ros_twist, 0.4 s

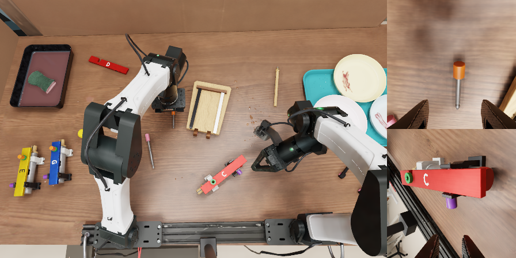R 181 -132 102, -28 65 -71, 37 -61 -70, 20. L 387 127 56, -4 3 -100, 2 -100 -3, 44. Camera 63 38 795, 33 2 -95, -2 -100 -3

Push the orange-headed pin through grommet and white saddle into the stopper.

right_twist: {linear: {x: 0.000, y: 0.000, z: 0.000}, angular: {x: 0.00, y: 0.00, z: 0.00}}
right_gripper: {position: 0.019}
left_twist: {linear: {x: 0.019, y: 0.004, z: -0.001}, angular: {x: -0.01, y: 0.37, z: 0.00}}
left_gripper: {position: 0.045}
